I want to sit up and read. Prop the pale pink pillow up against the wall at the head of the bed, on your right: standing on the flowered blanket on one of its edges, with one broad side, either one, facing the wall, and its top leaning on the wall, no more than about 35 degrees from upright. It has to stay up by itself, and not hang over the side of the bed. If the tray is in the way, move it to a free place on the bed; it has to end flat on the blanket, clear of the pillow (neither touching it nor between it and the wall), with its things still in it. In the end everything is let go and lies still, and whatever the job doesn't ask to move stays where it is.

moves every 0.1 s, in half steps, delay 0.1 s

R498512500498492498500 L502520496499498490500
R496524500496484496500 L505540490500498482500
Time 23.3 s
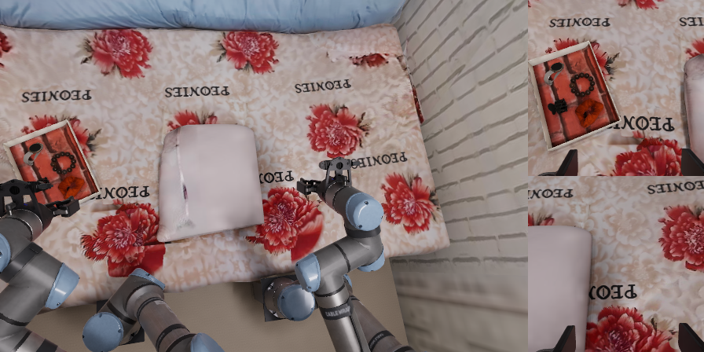C572 R582735312494588547599501511088 L401733291494588548599500512088

R492548499493468491500 L508578481498496464500
R488568499489454487500 L513608473497494447500
R484586498488440483500 L515634467497492435500
R482600498484430480500 L518650464498492427500
R480608498484424478500 L520660462498490421500
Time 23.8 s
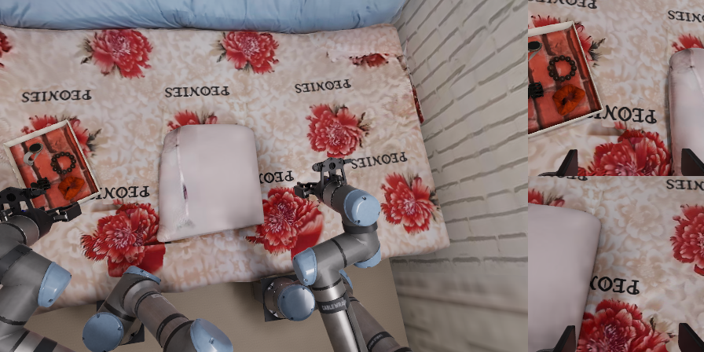C572 R581744312490590541595496531088 L403748287513588546596478515088

R480612498482422478500 L520664460498490419500
R480614498482420478500 L520664460499490417500
R480616498482420478500 L520664460499490417500
R480616498482420478500 L522668464498490419500
R480616498482420478500 L525670468498490419500
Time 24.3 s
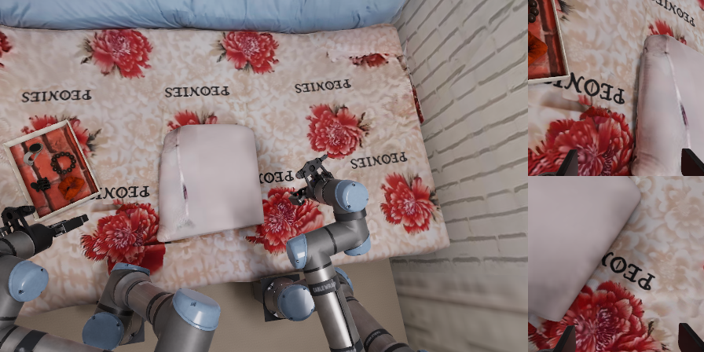C572 R578761312487595528573491567088 L406773281546576546578441520088

R480616496482418478500 L530672479498490425500
R480616496482418478500 L535674490497492431500
R478618496482418478500 L538670500498492439500
R478622496482420478500 L541666510497494447500
R478634496482422478500 L537642514498494458500
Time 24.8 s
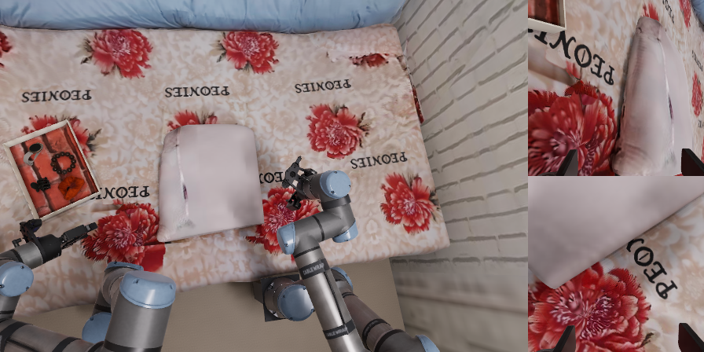C572 R575779311489599513538492592088 L410799279568555548551417524088

R480644496484424478500 L535620516499496468500
R480650496484430480500 L525582513498498478500
R482654496486436482500 L517552508499498486500
R484636496490448485500 L510528505499500492500
R486616497491460489500 L506514503
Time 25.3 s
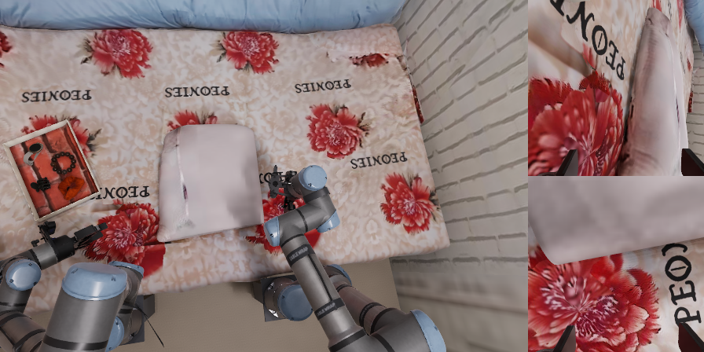C572 R572800311497600503502498600088 L414813281574546549538411525088

R492580497495474491500 L502506502
R494550497496484496500
R498528500498490498500
R498514500
R500506500
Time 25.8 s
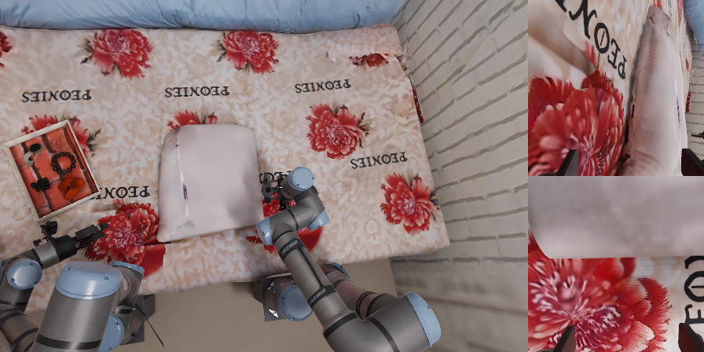C572 R571810310500600500491500600088 L414814281575545548538411525088

hold
hold
hold
R496522500
R490544499
R484572498
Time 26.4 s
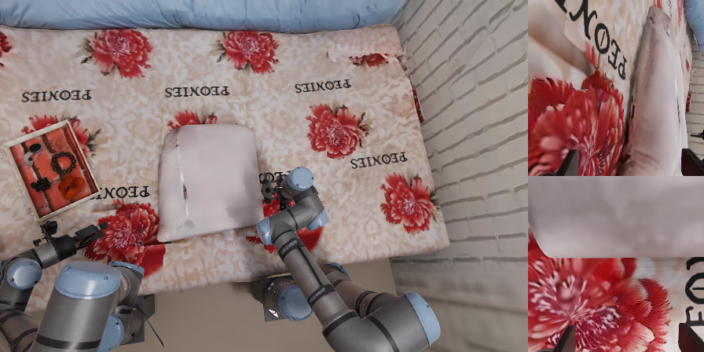C572 R571811310500600500490500599088 L414814281575545549538411525088

R480594498
R474602497
R470604497
R460584496
R452562495
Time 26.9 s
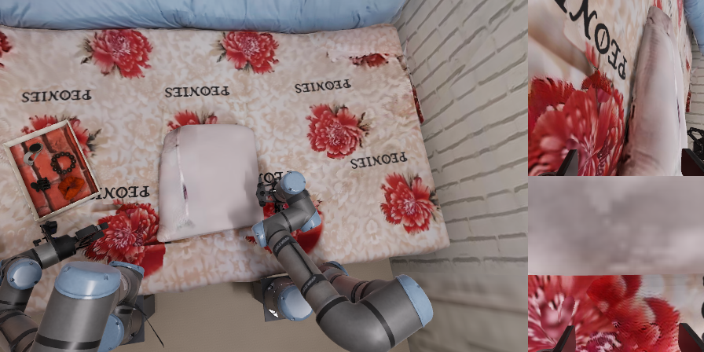C572 R567825310500600500490500599088 L414814281575545549538411525088

R448540495
R444524494500502500500
R435512487500508500500
R425506482500512500500
R414502475500518500500
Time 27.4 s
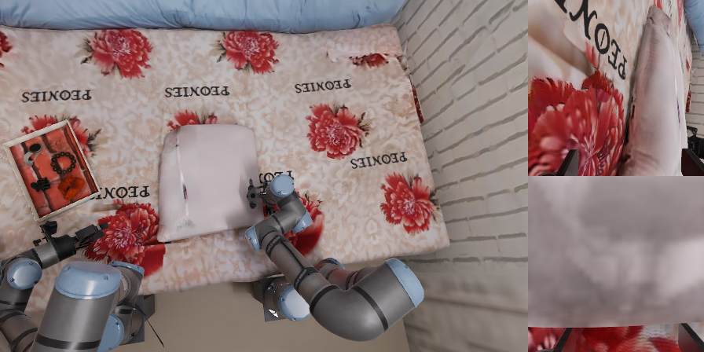C572 R559830309500600500491500600088 L414814281575545549538411525088

R405500470500520500500
R399498467500522500500
R395496465500524500500
R395496465500524500500
R393496465500524500500
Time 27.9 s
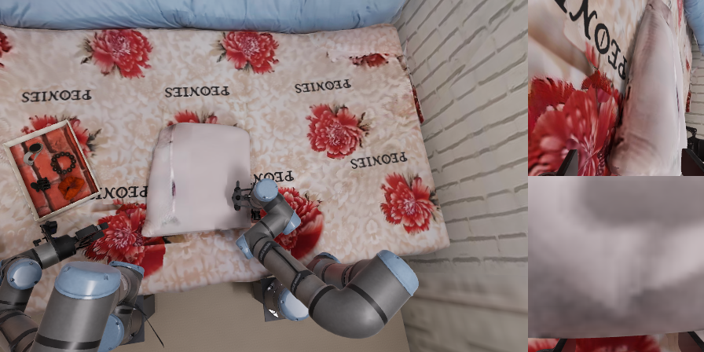C572 R544830304500600500502500600088 L414814281575545549538411525088

R401496468500522500500
R409496470500520500500
R434496479500514500500
R455498485500510500500
R475498493
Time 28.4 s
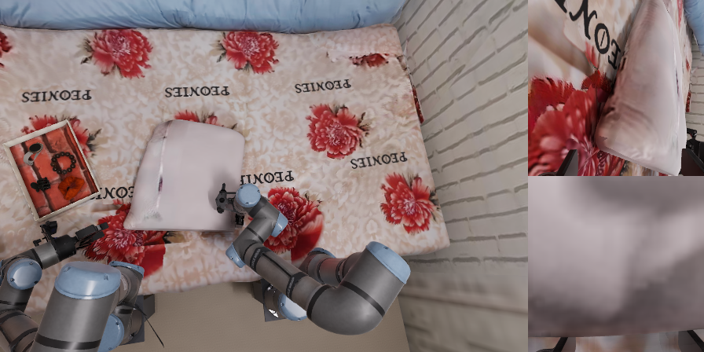C572 R532830300500600500512500599088 L414814281575545549538411525088

R486498497
R492498499
R494498499
hold
hold
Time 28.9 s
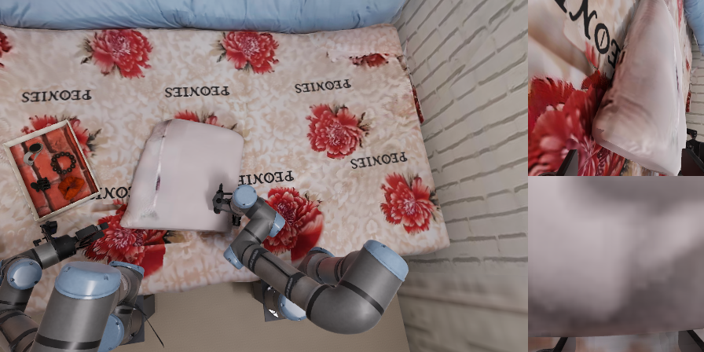C572 R530830300501600500514500599088 L414814281575545548538411525088

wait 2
R514488499 L512514505
R532476497 L523526512
R548462503495508506500 L534538520502500498500
R561452510493516511500 L543546527
R557448528484532520500 L547544529
R549444547479548530500 L547538531
R542442561474558538500 L545528531
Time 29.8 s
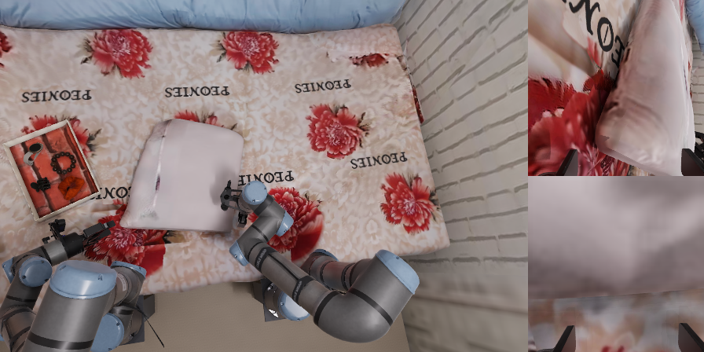C572 R537824301495600496522505597088 L420820284575544549537410524088

R535442570470566541500 L541518528
R533442574467570543500 L537510528
R532442578467570545500 L535506528
R532440580467572545500 L533502528
R532440580467572545500 L534502526
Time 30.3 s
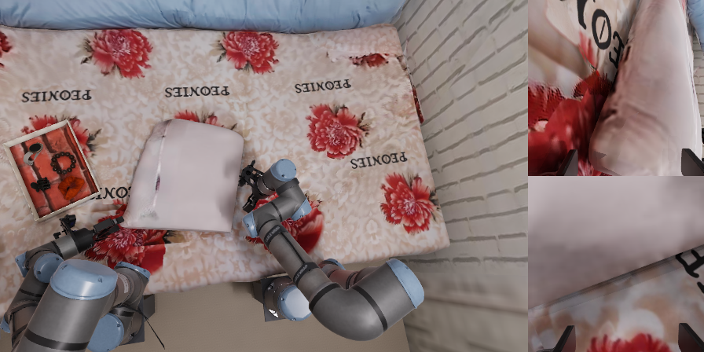C572 R542815312470594486550528582088 L425822289575544549537410524088

R532440580467572545500 L534502526
R532440582467572545500 L534500526
R532442582467572545500 L528494523504502496500
R532442582467572545500 L524486521507502491500
R532442582467572545500 L515472514512502483500
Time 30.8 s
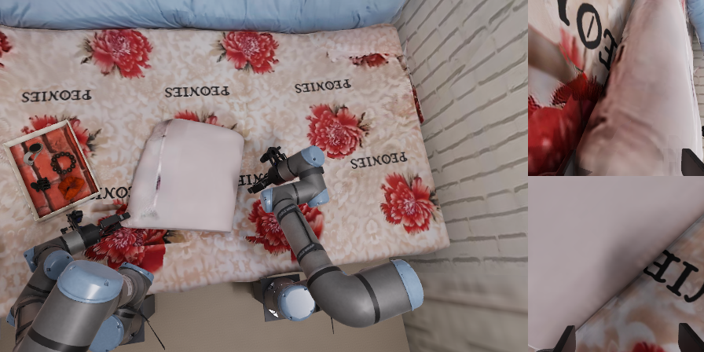C572 R546806324444582487566554552088 L430822292576543549537410523088

R534440582467572547500 L505460507515500475500
R532442580467568545500 L500450502517500472500
R532444576469566543500 L494444499519500468500
R527454565474556536500 L492446499519500468500
R523462553479546530500 L492448499519500470500
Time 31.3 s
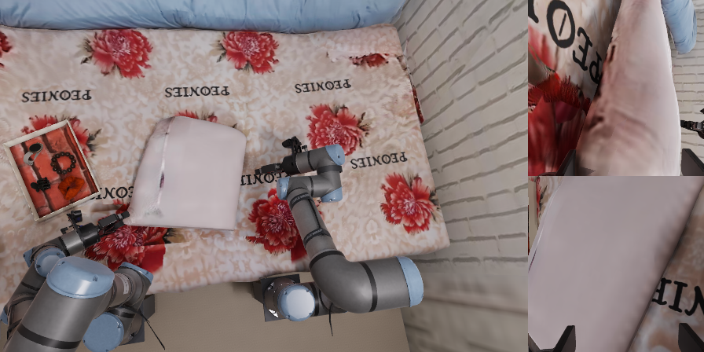C572 R550798336424565499564575518088 L431815293581529551524404515088

R516474536486530521500 L492462499514498477500
R512484521491518513500 L494474499510498485500
R507492511495510506500 L496486502505498490500
R504496504498504502500 L498492502
L498496502
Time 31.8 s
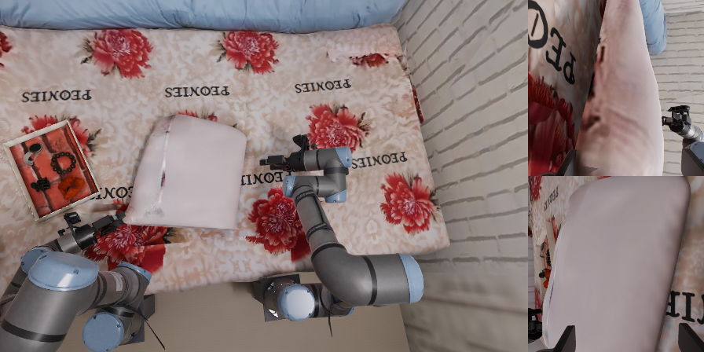C572 R552794340419559505559581505088 L430811292583518553515402510088

hold
hold
hold
L498500502500500500460
L498500500500500500460
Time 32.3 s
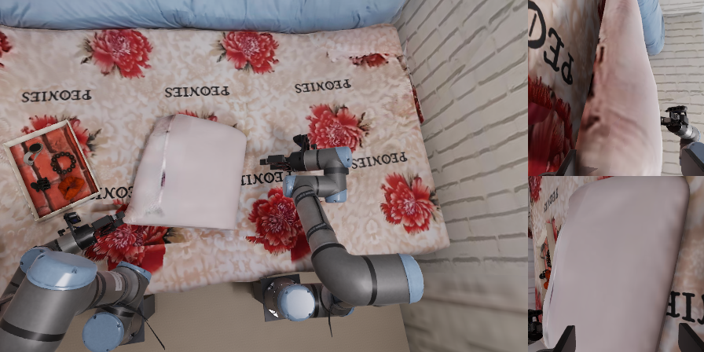C572 R552794340419559505559581505088 L430810292583517553514401510088

L500500500500500500460
hold
L500500500500500500460
L500500500500500500460
L500500500500500500460
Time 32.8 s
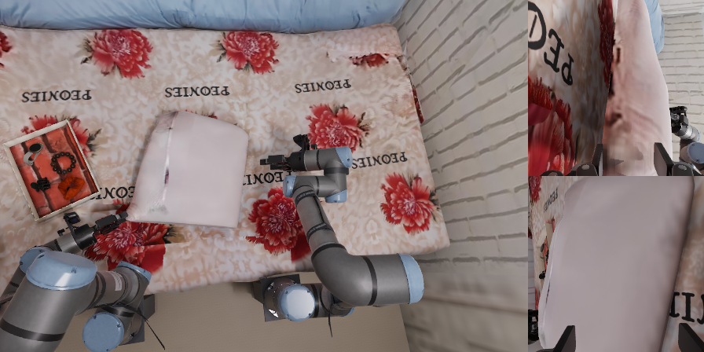C572 R552794340419559505559580505088 L430810293583517553514401510048

L500500500500500500460
L502500500500500502463
L502500500500500502471
L502502500500500502472
L502502500502500500473
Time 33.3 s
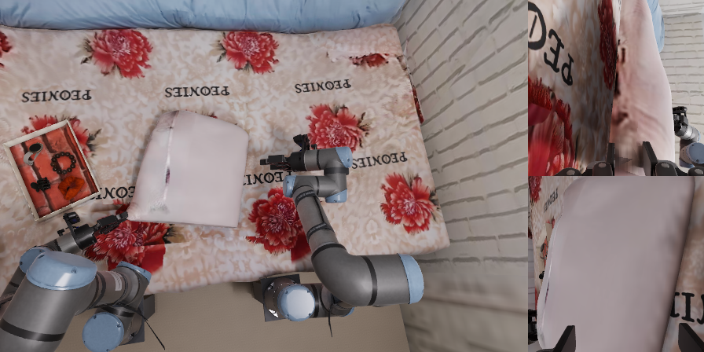C572 R552794340419559505559580505088 L430810293583517553514402510027

L502502500502500500473
L502500500502500500473
hold
hold
hold
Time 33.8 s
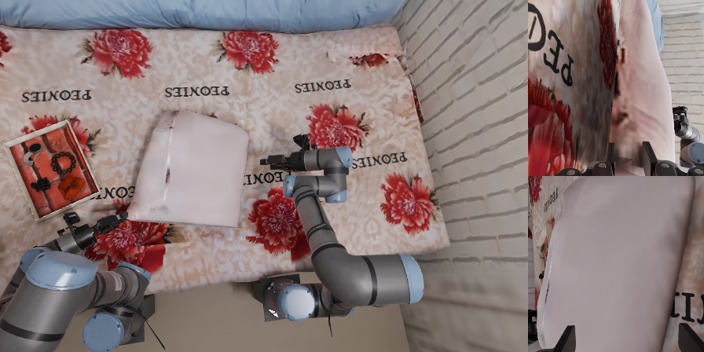C572 R552794340419559505559581505088 L430810293583517553515401509027

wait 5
R498504502495506506500 L502480502492500499490
R496504502493514509500 L504462504486498499490
R492506501491520513500 L507438509478498498490
R490508501488526515500 L508422515474496497490
R490508501486528517500 L510412519470496497490
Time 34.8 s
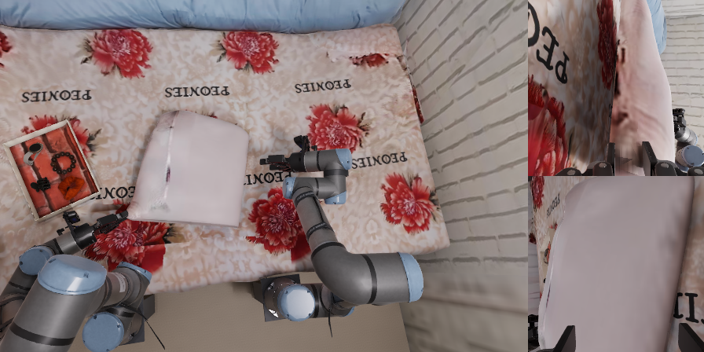C572 R551795340418556509556583499088 L431806293583520553514402515027

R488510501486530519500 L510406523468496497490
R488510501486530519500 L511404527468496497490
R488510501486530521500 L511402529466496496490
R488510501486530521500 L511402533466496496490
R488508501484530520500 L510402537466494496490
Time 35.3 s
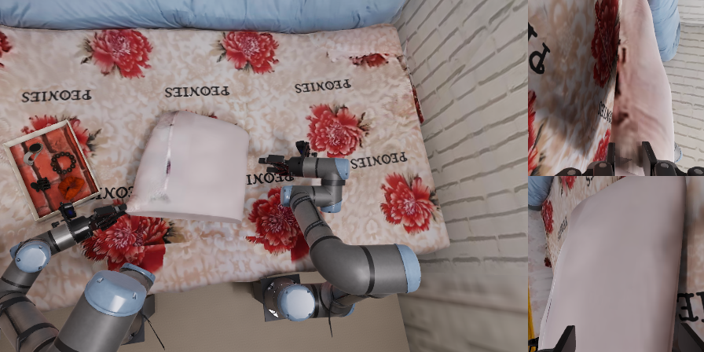C572 R549796341415549518547587485088 L432792297582527551511406532026

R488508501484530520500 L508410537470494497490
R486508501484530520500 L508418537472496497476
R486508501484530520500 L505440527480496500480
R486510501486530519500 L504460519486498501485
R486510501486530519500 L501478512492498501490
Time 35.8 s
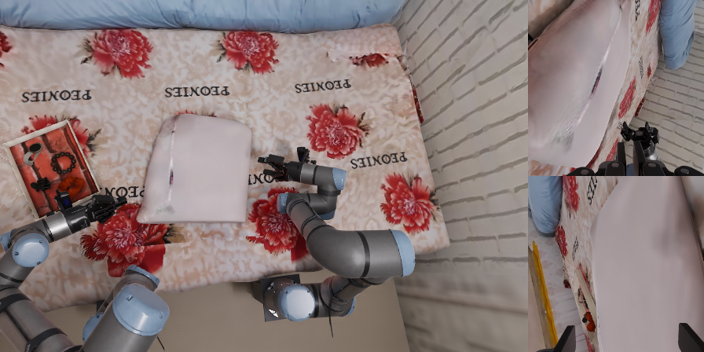C572 R547797341413542528534590472088 L434780302581533548509411545007

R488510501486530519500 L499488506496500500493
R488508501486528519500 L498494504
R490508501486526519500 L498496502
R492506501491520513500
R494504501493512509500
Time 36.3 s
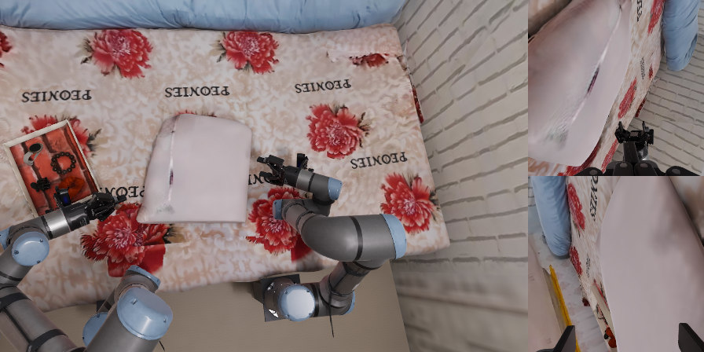C572 R546799341415536538521590461088 L434779302581534548509412546000

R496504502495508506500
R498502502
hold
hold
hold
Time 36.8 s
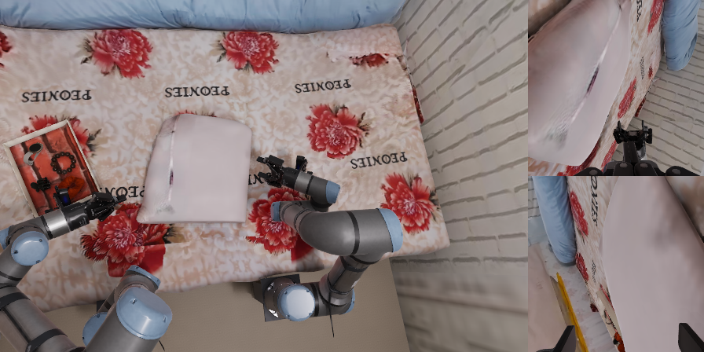C572 R545799341415534540517590459088 L434778302581534548509412546000

hold
R499518510503496490500 L487510489504500504514
R498534522506494483500 L474520477507502509513
R496560540511490471500 L452538457512504515536
R494580556514486459500 L434554439516506522536
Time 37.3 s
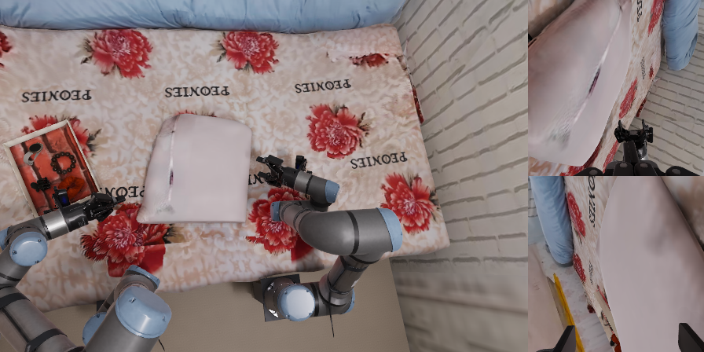C572 R545802343416538539522589460088 L432780301581535548511411545011

R493596568517482454500 L419566425519508526540
R494606574518482448500 L410576416521510528540
R483598567515482453500 L412586418521510528540
R472588559512486459500 L416594423521510528540
R461566542509490471500 L430604436520508524539
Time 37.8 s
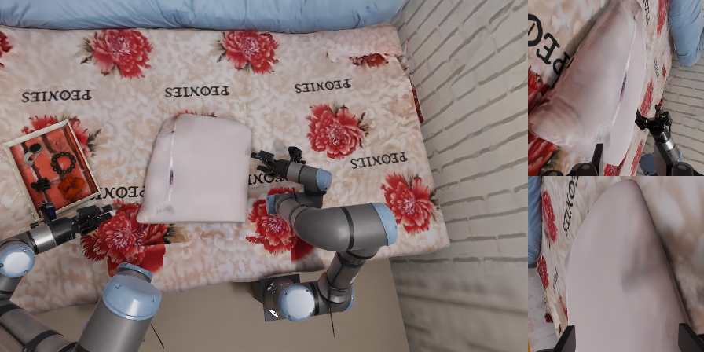C572 R544816352424554536545584470088 L419790290578541548526410535053

R453546527506494483500 L443612448518506522533
R446530514503496490500 L460616462514506518525
R441520506 L473618473510504515514
R432512493 L486606484509504511500
R425508484500502500500 L493594491505502509500
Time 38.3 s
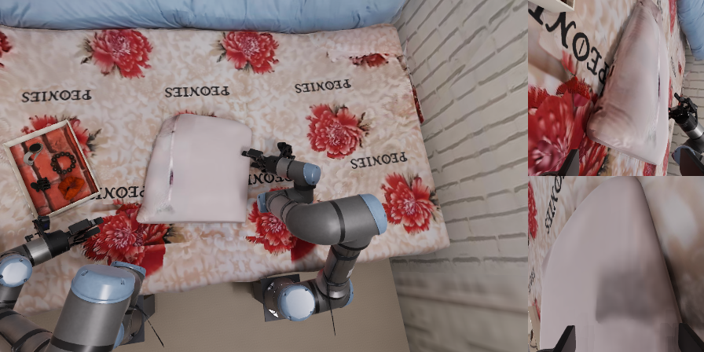C572 R536822356427559536552581473088 L412807283575545549536411527087

R418504477 L496566496504502504500
R415504471 L500544498
R419504471500504500500 L500524498
R423504472 L500512498
R444502480 L500506498
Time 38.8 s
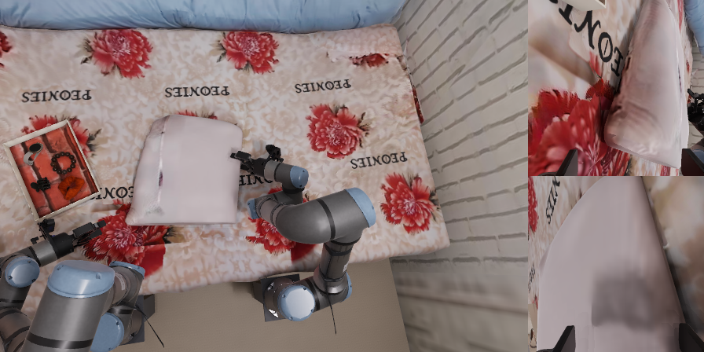C572 R524823352428559537552581473088 L412815283575545549538411525088

R461502486
R479500492
R488500495
R494500497
hold
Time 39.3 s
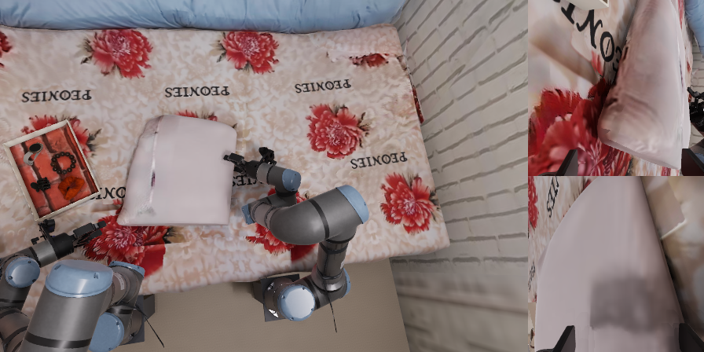C572 R520823351428559537552581472088 L412816283575545549538411525088

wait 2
R514498497 L513510509
R530496497 L524522517502496500500
R545494497 L538530526
R555492498 L545538531502494498500
R544492499 L547534533
R532494499 L547528533
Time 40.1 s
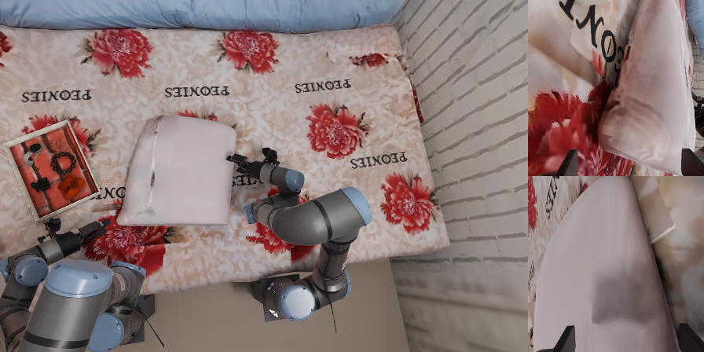C572 R524822350428559537552581472088 L416819286574545551537411525088

R520494498 L543518533
R512496499 L539510532
R506496501 L535506530
L533502530
L533500528
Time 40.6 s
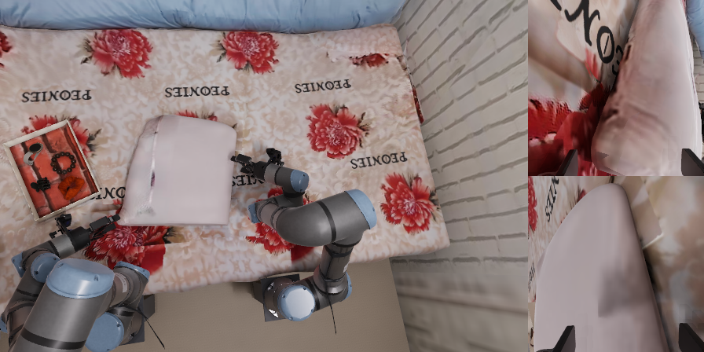C572 R527822350428559537552581472088 L422822290573544551537410525088

L531500527
L531500527
L531500527
L528492525503500494500
L522486520505500490500
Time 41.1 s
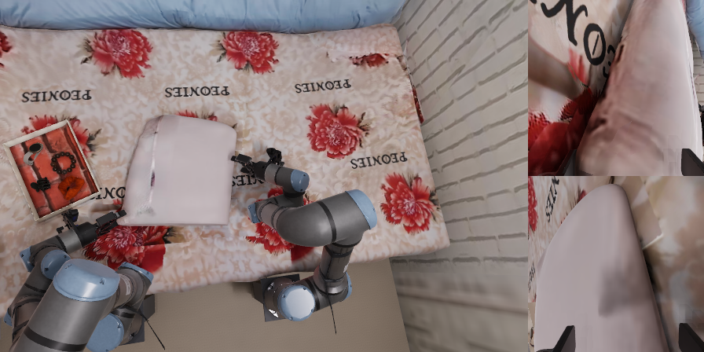C572 R527822350428559537552581472088 L427822294574544551537410525088

L515472514512500483500
L505460509516500478500
L500450504521500472500
L494444499521500468500
L492444499521500468500
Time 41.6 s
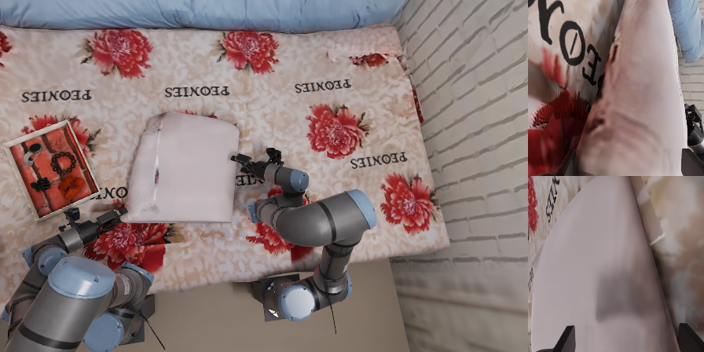C572 R527822350428559537552581472088 L428817296578533554527405518088

L492446497521500470500
L494460499514498477500
L494472499510498485500
L496484502505498492500
L498492502
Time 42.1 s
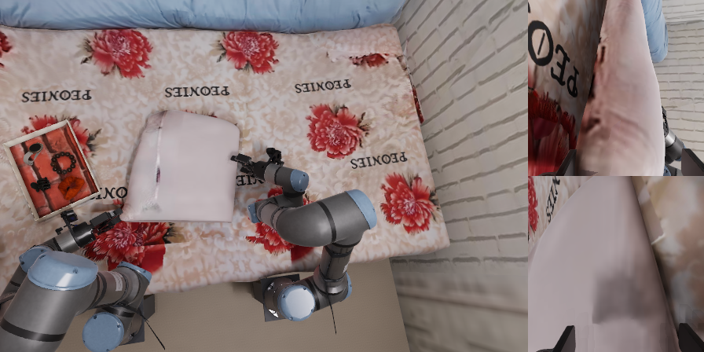C572 R527822350428559537552581472088 L428811295581518556515402510088

L498496502
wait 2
R499502514
R497504530
R495506548500498500500
R496510560
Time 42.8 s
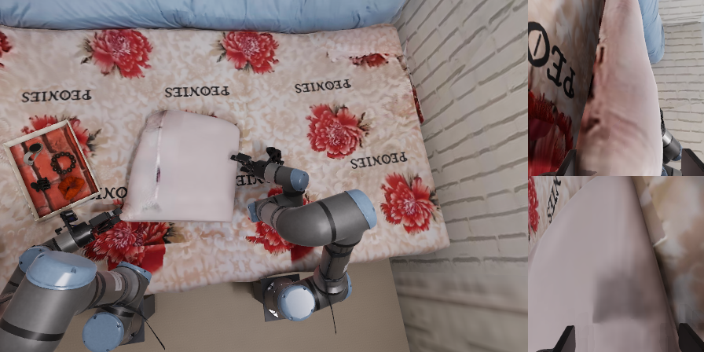C572 R526822352428559537552581472088 L427810296581518556514402510088

R493510566500496500500
R493510568
R486508555
R482506540
R483504524 L504502502
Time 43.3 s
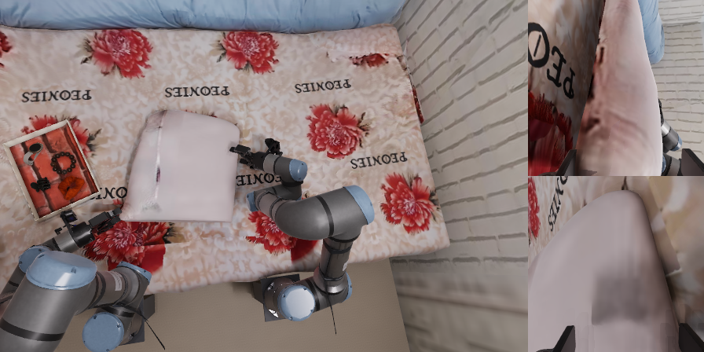C572 R525823361428559536552581473088 L427810296581518556514402510088

R487504513 L510502505500500502500
R491504507 L513504509
R496504504 L517506512498500504500
R498504502 L519506512
L521506514495500506500
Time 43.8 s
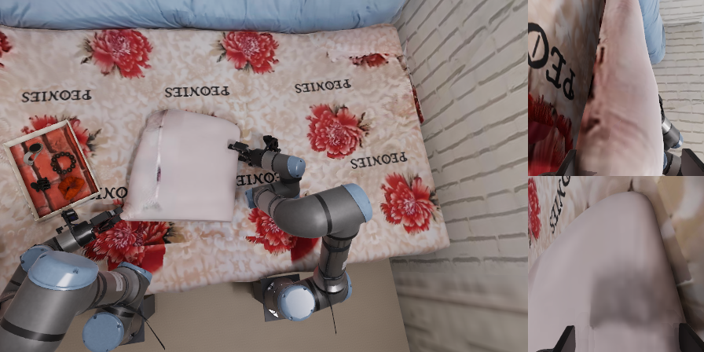C572 R524823363427558536552581474088 L428811297580519557515402511088

L517504510
L511502507
L508502503
L504500502
L504500500
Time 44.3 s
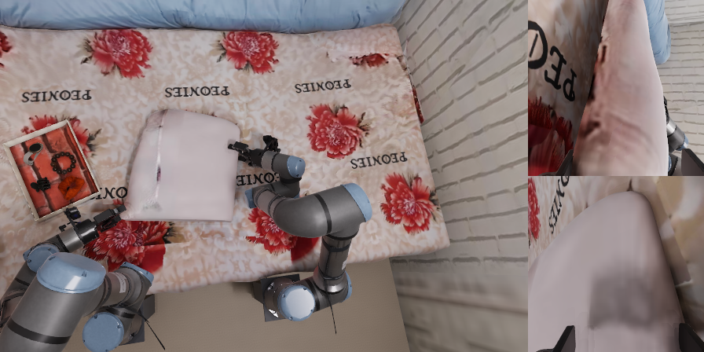C572 R524823363428559536552581473088 L430811298580521556517402512088

hold
hold
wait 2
R517488494 L502500500500502500460
R535478490498500504500 L502500500500502500460
R556464482497500508500 L500500500500500500460
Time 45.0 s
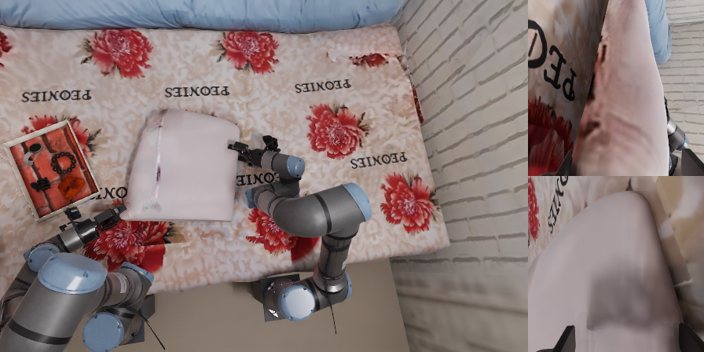C572 R524823362427559536552581473088 L431811298580521556517402512088

R575452478497502512500
R574438469494504519500 L498500500500500500460
R568428465491506525500 L498500500500500500460
R555422459489508531500 L498500500500500500460
R545418458488508535500 L498500500500500500460
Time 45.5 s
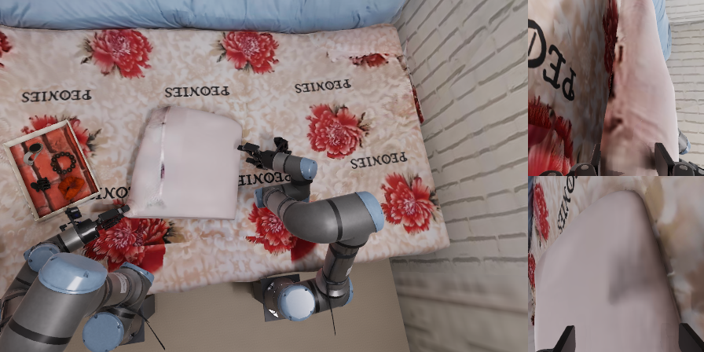C572 R534815358423553535544584469088 L431811298580521556517402512043

R537418458488508537500 L502480502494500497460
R531416457488508539500 L504460504486498497460
R528422461488508535500 L507436511478496496460
R524428464489508533500 L508418515472496495461
R519446474492506523500 L510408519470496495490
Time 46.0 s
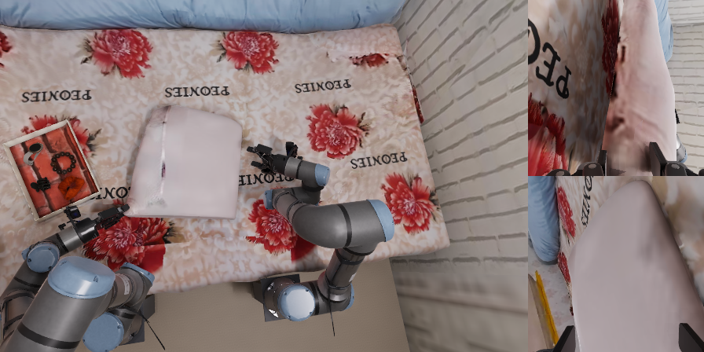C572 R539803352416540535526589462088 L431806299580523555516403518039

R512464481494504515500 L512402523468496495490
R509480489497502510500 L511400527466496494490
R505488494 L511400531466494494490
R504494498 L510400535466494494490
R502496498 L510400539466494494490
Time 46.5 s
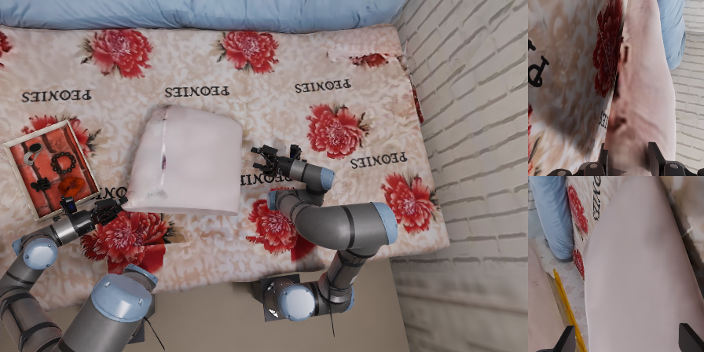C572 R540799350413535536520589460088 L433792303580530552513407535038

R502498500 L508408539468494495490
L508414539470496495490
L505438529478496498490
L504458519484498498490
L503476510492498499490
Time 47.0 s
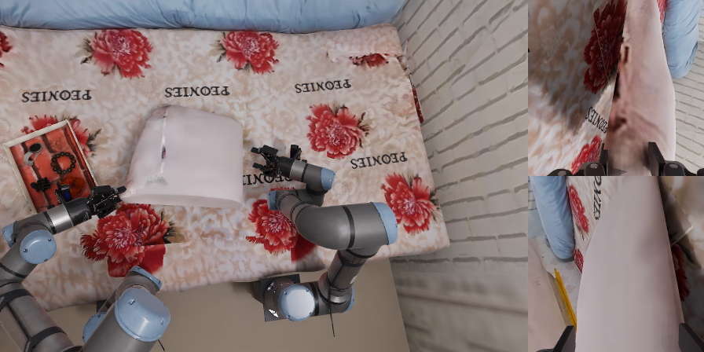C572 R540799350413535536519589459088 L434780308579536549509413549037

L501488506
L500494504
hold
hold
hold
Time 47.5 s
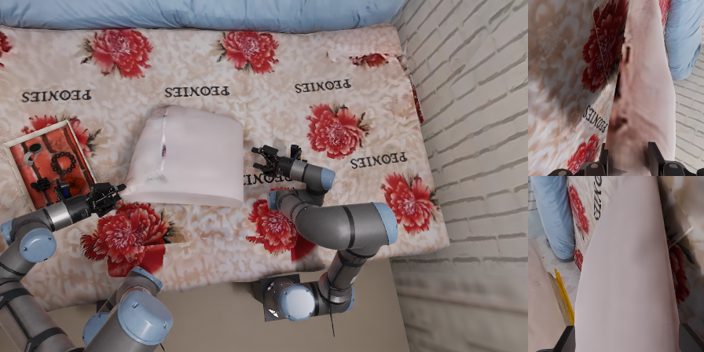C572 R540799350413535536519589460088 L434778309579537549509414550037

R486512499504498496500
R472524499507498493500
R458538498507496487500
R446548496510496485500
R442546496507496487500
R440540496505496488500
R442532496503498492500
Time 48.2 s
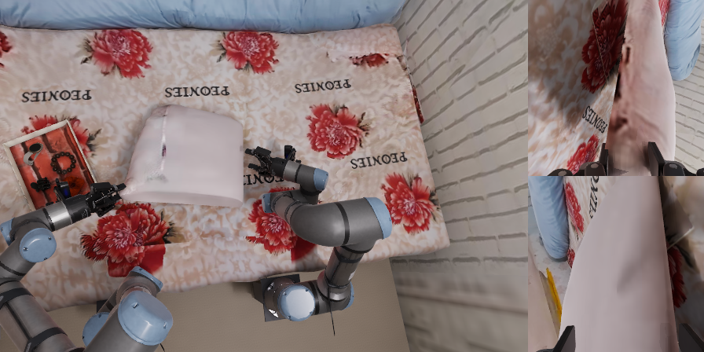C572 R533804350415538536525590464088 L434778309579537549509414550037

R444526494
R446522494
R448520495
R448518495
R450518495
